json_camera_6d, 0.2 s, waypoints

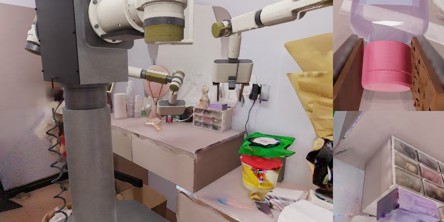R 269 -58 959, 7 81 58, -99 -2 15, 84. L 16 51 1313, -8 56 82, 99 -3 11, 23. Camera 322, 0 -98 -19
{"right": {"position": [0.269, -0.058, 0.959], "rotation": [-0.136, 0.582, -0.802, -0.988, -0.023, 0.150], "gripper": 0.084}, "left": {"position": [0.016, 0.051, 1.313], "rotation": [-0.087, -0.828, 0.554, 0.993, -0.028, 0.114], "gripper": 0.023}}

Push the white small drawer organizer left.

{"right": {"position": [0.269, -0.058, 0.959], "rotation": [-0.136, 0.582, -0.802, -0.988, -0.023, 0.150], "gripper": 0.084}, "left": {"position": [0.016, 0.047, 1.311], "rotation": [-0.087, -0.827, 0.555, 0.993, -0.028, 0.114], "gripper": 0.000}}
